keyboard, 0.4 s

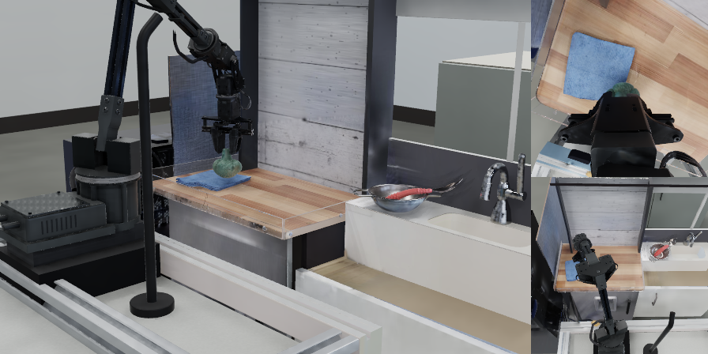R -72 307 1372, 0 100 2, 94 0 -34, 18. Camera 387, 0 26 97, 100 0 0

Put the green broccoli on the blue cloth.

> a14 f5 w22 x18
